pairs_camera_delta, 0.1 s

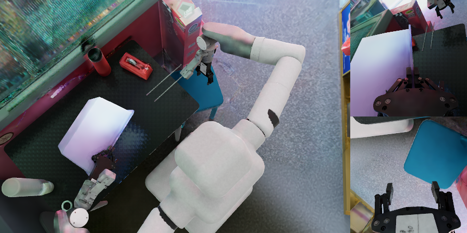R 137 -186 1377, 1 50 87, -63 -67 39, 65. L -236 120 1058, 34 -82 47, 77 53 37, 4. Camera 1316, 0 -24 -97

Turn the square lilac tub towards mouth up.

R: position x=-21 y=+3 z=-25 rotation rx=-1.4 ry=-4.2 rz=-2.6 grip=-7 | L: position x=-13 y=-12 z=-9 rotation rx=-2.0 ry=+4.0 rz=-2.0 grip=-4
